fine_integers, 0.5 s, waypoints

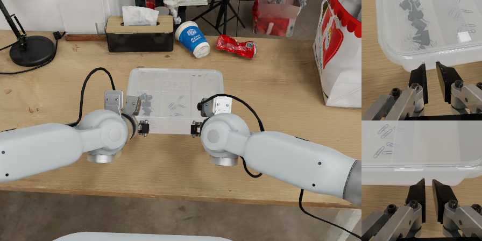R 695 -64 46, 66 11 -75, 6 -99 -9, 12. L 691 107 50, 66 -15 -74, -12 -99 9, 13. Camera 8 -15 865, 66 1 -75, 4 -100 1
69489,-6359,4580,-28394,-343,-10706,1237,69139,10681,4961,28143,-1163,10731,1313

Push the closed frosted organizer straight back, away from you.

69920,-6765,5375,-28397,-180,-10892,5074,69290,11236,5385,28234,-978,10578,5052
